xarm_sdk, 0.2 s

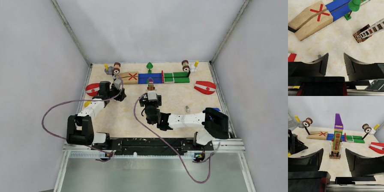R 263 6 230, 100 6 -6, 6 -100 6, 79. L 344 210 110, 62 -52 -59, -56 -82 14, 55. Camera -156 12 972, 49 4 -87, 1 -100 -4
right.set_servo_cartesian([262.6, 5.5, 229.6, 138.1, -85.2, 45.4])
right.set_gripper_position(748)
left.set_servo_cartesian([343.9, 209.7, 109.7, 167.0, -53.0, -23.8])
left.set_gripper_position(519)

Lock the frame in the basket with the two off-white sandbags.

right.set_servo_cartesian([250.1, -35.8, 213.9, 130.8, -75.6, 51.7])
right.set_gripper_position(683)
left.set_servo_cartesian([344.9, 245.9, 111.5, 172.3, -58.5, -19.5])
left.set_gripper_position(459)
